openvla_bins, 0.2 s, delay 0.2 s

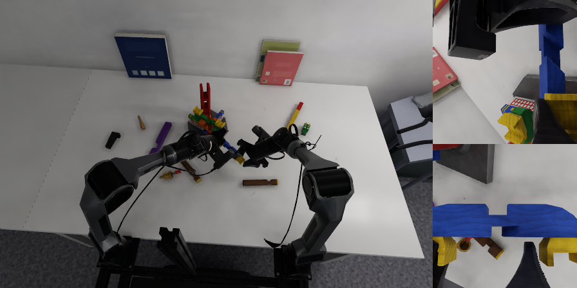R 92 58 982, -59 33 73, 73 61 31, 49. L 11 -8 955, 37 -8 92, -68 65 33, 26. Camera 948, 2 -51 -86

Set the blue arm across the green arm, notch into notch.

137 121 114 132 124 125 127 128 128 128 128 128 128 0
